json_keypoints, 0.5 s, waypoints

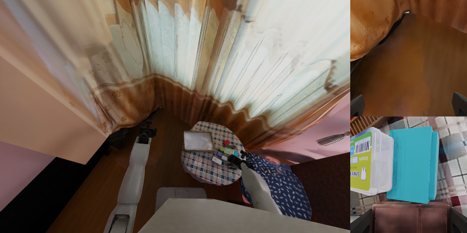R 390 -456 30, 46 -11 -88, -52 -84 -17, 75. L 588 289 218, 76 7 -65, -5 -99 -17, 89. Base. Camera 162 60 966, 60 1 -80, 1 -100 0
{"right": {"points": [334.0, -443.1, 135.5, 414.0, -416.6, 37.9, 365.2, -496.3, 22.2]}, "left": {"points": [497.3, 280.5, 296.2, 585.6, 235.6, 209.1, 590.6, 343.2, 227.3]}, "base": [0.0, 0.0, 0.000]}

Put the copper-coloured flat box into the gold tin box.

{"right": {"points": [332.1, -443.1, 159.1, 401.5, -433.9, 58.0, 374.0, -479.1, 49.2]}, "left": {"points": [497.3, 280.5, 296.2, 585.6, 235.3, 209.1, 590.7, 343.5, 227.3]}, "base": [-0.2, -0.2, 0.000]}
